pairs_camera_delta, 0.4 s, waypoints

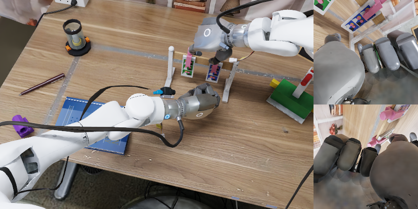R 143 -140 906, 16 15 98, 80 56 -21, 26, tips -43 -146 234, -40 -179 233, -11 -138 135, 9 -142 131, 21 -151 119. L 154 -44 988, 26 -66 71, 97 18 -19, 47, tips -58 143 230, -56 199 230, -18 148 133, 0 151 127, 13 162 117. Camera 903, 0 -52 -86

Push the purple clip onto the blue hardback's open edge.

R: position x=-129 y=+23 z=+25 rotation rx=-14.0 ry=-0.8 rz=+22.5 grip=+2 middle middle_x=+0 middle_y=+0 middle_z=+0 ring ring_x=+0 ring_y=+0 ring_z=+0 | L: position x=-89 y=+95 z=-32 rotation rx=-3.9 ry=-8.3 rz=-7.2 grip=+3 thumb thumb_x=+0 thumb_y=+0 thumb_z=+0 index index_x=+0 index_y=-1 index_z=+0 middle middle_x=+0 middle_y=+0 middle_z=+0 little little_x=+0 little_y=+0 little_z=+0
